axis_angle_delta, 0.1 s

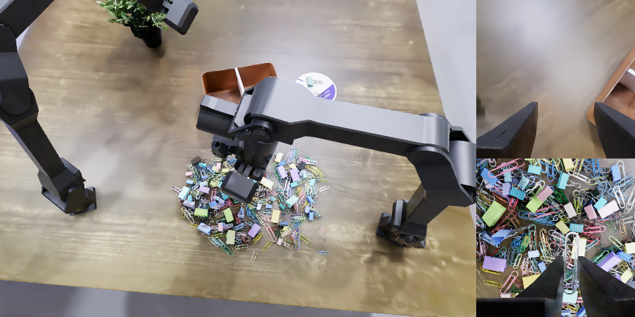R 84 -36 144, 1 5 -100, 93 -37 -1, 7. L 404 167 248, 43 -31 -85, -58 -81 0, 38. Camera -108 -23 678, 37 4 -93, 9 -100 0

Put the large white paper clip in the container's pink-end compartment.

right position: 0.2 0.2 0.1; rotation: 0.49 -0.64 0.59 0.8; gripper: 0.0
left position: 0.0 0.0 0.0; gripper: 3.9
